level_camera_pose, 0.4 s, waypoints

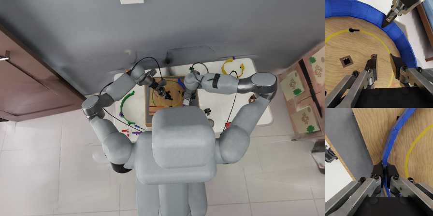R 170 1203 440, 0 100 0, -94 0 33, 7. L 50 1178 455, 69 64 -33, 9 -53 -85, 24. Camera 1316, 0 95 31, 100 0 0
R543801360500600500406500533007 L512794364569564467509447415024

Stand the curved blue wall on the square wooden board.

R541800361500600500406500534000 L512794364569565468509448415023
